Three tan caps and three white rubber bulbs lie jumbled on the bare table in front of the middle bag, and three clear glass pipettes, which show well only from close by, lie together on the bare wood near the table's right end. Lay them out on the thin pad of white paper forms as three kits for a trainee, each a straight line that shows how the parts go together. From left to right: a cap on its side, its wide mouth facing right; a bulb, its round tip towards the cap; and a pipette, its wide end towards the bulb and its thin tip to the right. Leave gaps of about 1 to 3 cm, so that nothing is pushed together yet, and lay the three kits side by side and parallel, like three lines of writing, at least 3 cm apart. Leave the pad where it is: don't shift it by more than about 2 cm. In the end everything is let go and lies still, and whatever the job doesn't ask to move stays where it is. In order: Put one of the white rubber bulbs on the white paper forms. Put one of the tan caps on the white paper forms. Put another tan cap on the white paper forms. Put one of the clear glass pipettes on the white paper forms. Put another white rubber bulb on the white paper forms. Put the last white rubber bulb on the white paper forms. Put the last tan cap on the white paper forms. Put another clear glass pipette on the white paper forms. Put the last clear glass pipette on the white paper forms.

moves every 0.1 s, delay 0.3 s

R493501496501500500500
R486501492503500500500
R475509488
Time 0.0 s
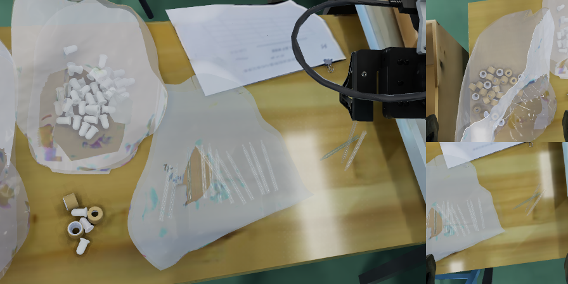C561 R570604323499591541600497509098 L422601311496588548599499511098

R467515486
R458525485500505501500
R454531487498509502500
R447539487495514502460
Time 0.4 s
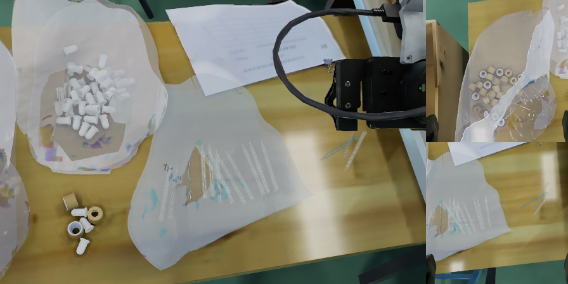C561 R564606320497591542599497512098 L422601311496588548599499511098

R444545488493518501460
R442546487494521501460
R441546487495523501468
R441545486496524501478
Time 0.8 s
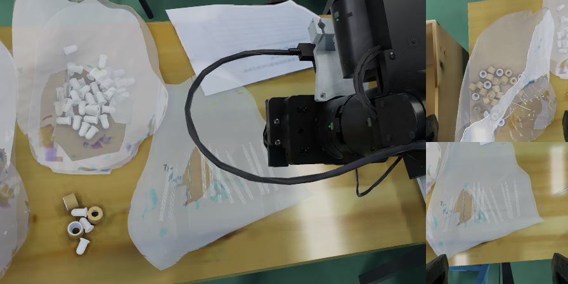C561 R545618312496593536599499514069 L422601311496588548599499511098

R440543485497524501494
R436540485496524503500
R432538484496523504500
R433538484496522504500
